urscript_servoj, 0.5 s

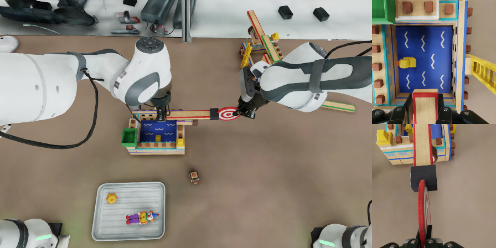R joints -7 12 38 -134 36 151 -90, 450 -189 147, -2 45 -89, 100 -1 -2, 5. L joints -59 24 13 -111 -9 134 -130, 437 86 138, 0 -2 -100, 100 2 0, 32. Camera 11 -1 904, 45 0 -89, 2 -100 1
servoj([-0.1245, 0.2088, 0.6633, -2.3453, 0.6298, 2.6385, -1.5678]) # right
rq_move(239) # right
servoj([-1.0225, 0.4199, 0.2334, -1.9370, -0.1523, 2.3406, -2.2775]) # left
rq_move(161) # left

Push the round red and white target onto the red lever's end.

servoj([-0.1283, 0.2021, 0.6557, -2.3532, 0.6241, 2.6377, -1.5736]) # right
rq_move(255) # right
servoj([-1.0206, 0.4137, 0.2384, -1.9457, -0.1437, 2.3272, -2.2759]) # left
rq_move(255) # left
